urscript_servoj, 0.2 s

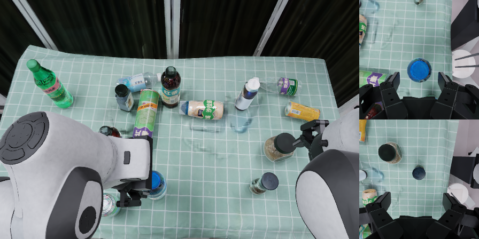R joints 0 -40 -1 -153 0 114 45, 337 -251 314, 1 0 -100, -100 0 -1, 85. L joints -17 -35 -4 -165 -29 134 41, 311 78 239, 2 -34 -94, -100 -6 0, 64. Camera 218 15 844, 37 -2 -93, 4 -100 4
servoj([0.0043, -0.6895, -0.0127, -2.6733, -0.0046, 1.9884, 0.7810]) # right
rq_move(0) # right
servoj([-0.2981, -0.6171, -0.0675, -2.8761, -0.5074, 2.3367, 0.7157]) # left
rq_move(64) # left

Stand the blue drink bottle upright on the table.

servoj([-0.0107, -0.5848, -0.0174, -2.6704, -0.0356, 2.0914, 0.7686]) # right
servoj([-0.3305, -0.5605, -0.0816, -2.8954, -0.5496, 2.4181, 0.7305]) # left
rq_move(63) # left
